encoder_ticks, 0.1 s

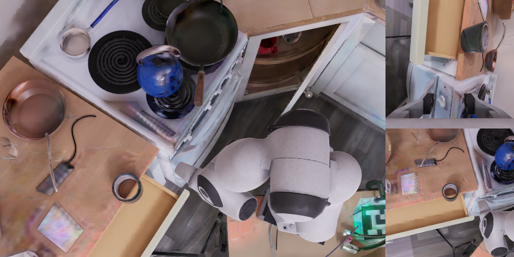R joints 20 4 -6 -166 -144 143 117, 326 47 71, 67 -20 -71, 72 -2 69, 45. Camera 233 260 1569, 9 -23 -97, -92 -38 0
2270,2099,1985,156,410,3680,3381,45

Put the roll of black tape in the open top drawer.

2265,2080,1960,216,604,3800,3060,45
